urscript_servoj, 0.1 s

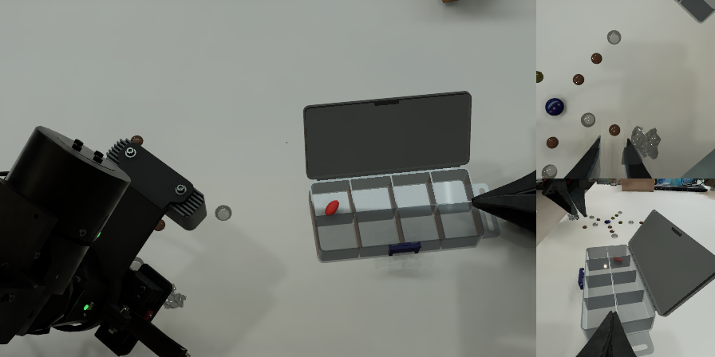R joints -8 126 67 -41 -77 -103, 354 -184 29, 9 97 -22, 100 -9 0, 0. L joints -37 90 46 -17 0 4, 281 93 34, 35 -30 -89, -65 -76 0, 20. Camera 5 0 695, 49 -1 -87, -1 -100 0
servoj([-0.1420, 2.2016, 1.1691, -0.7120, -1.3443, -1.7891]) # right
rq_move(255) # right
servoj([-0.6422, 1.5712, 0.8010, -0.3015, 0.0085, 0.0634]) # left
rq_move(199) # left

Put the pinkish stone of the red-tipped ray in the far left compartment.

servoj([-0.1411, 2.2026, 1.1608, -0.6963, -1.2800, -1.7689]) # right
servoj([-0.6404, 1.6318, 0.7849, -0.2268, 0.0075, 0.0634]) # left
rq_move(197) # left
